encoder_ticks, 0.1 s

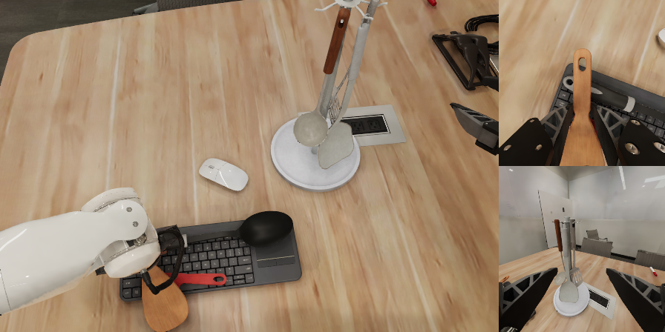R joints -52 18 32 -106 94 -15 29, 461 -369 345, 84 51 -17, 52 -85 0, 82. L joints 5 -41 20 -109 -150 0 67, 399 172 57, 26 7 -96, 34 -94 2, 26. Camera 95 16 800, 54 -8 -84, -14 -99 0
1458,2257,2407,846,3112,1878,2374,82,2110,1579,2273,803,339,2048,2813,26

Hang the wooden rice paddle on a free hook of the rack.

1457,2257,2407,846,3112,1878,2374,82,2096,1587,2265,790,326,2054,2828,0
